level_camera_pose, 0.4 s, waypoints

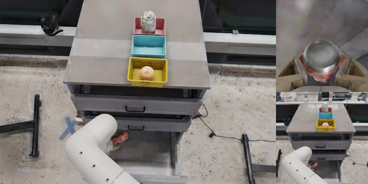R -140 1411 467, 42 79 44, -54 -17 83, 68. Camera 1627, 0 86 51, 100 0 0
R465853367542579544446483583068

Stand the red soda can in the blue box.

R463849366542579544446482582059
